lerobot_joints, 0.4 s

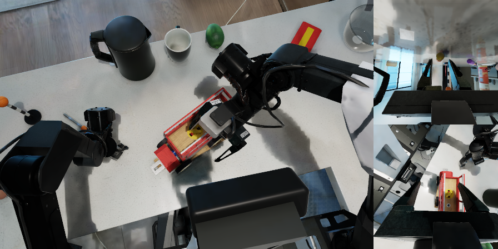R joints 38 115 -103 56 36 -80, 273 -13 262, -34 64 -69, 88 47 0, 87. L joints -13 127 -49 -34 38 133, 414 332 26, 48 46 -75, -71 70 -2, 35. Camera 169 52 816, 26 -5 -96, -18 -98 0
{"right_j1.pos": 37.7, "right_j2.pos": 115.5, "right_j3.pos": -103.2, "right_j4.pos": 55.7, "right_j5.pos": 36.1, "right_j6.pos": -79.8, "right_grip.pos": 86, "left_j1.pos": -12.9, "left_j2.pos": 127.5, "left_j3.pos": -49.2, "left_j4.pos": -34.3, "left_j5.pos": 38.4, "left_j6.pos": 132.8, "left_grip.pos": 35}

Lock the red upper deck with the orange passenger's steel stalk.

{"right_j1.pos": 37.7, "right_j2.pos": 115.5, "right_j3.pos": -103.2, "right_j4.pos": 55.7, "right_j5.pos": 36.1, "right_j6.pos": -79.8, "right_grip.pos": 86, "left_j1.pos": -11.7, "left_j2.pos": 129.3, "left_j3.pos": -50.4, "left_j4.pos": -35.7, "left_j5.pos": 37.5, "left_j6.pos": 133.8, "left_grip.pos": 35}
